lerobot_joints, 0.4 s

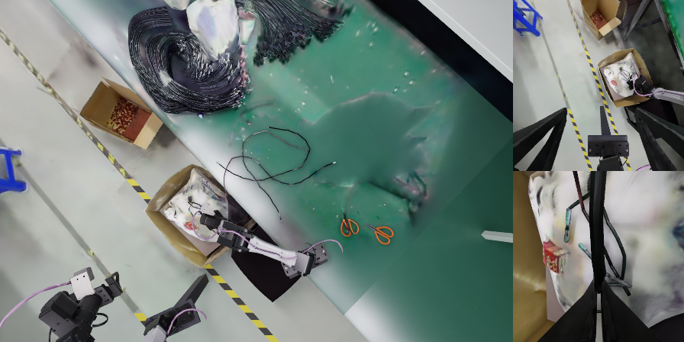R joints 47 187 107 20 0 30, 345 61 -333, 34 37 -86, 35 -91 -25, 4. L joints 13 74 90 -80 6 12, 267 354 300, 45 -1 -89, 0 -100 1, 90. Camera 283 -208 1235, 12 -5 -99, -40 -92 0
{"right_j1.pos": 47.2, "right_j2.pos": 187.2, "right_j3.pos": 107.4, "right_j4.pos": 19.9, "right_j5.pos": 0.1, "right_j6.pos": 29.8, "right_grip.pos": 5, "left_j1.pos": 13.3, "left_j2.pos": 73.7, "left_j3.pos": 89.5, "left_j4.pos": -80.1, "left_j5.pos": 6.5, "left_j6.pos": 11.7, "left_grip.pos": 100}

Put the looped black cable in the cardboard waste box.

{"right_j1.pos": 47.1, "right_j2.pos": 187.0, "right_j3.pos": 107.3, "right_j4.pos": 20.1, "right_j5.pos": -0.2, "right_j6.pos": 29.8, "right_grip.pos": 33, "left_j1.pos": 13.3, "left_j2.pos": 73.7, "left_j3.pos": 89.5, "left_j4.pos": -80.1, "left_j5.pos": 6.5, "left_j6.pos": 11.7, "left_grip.pos": 100}
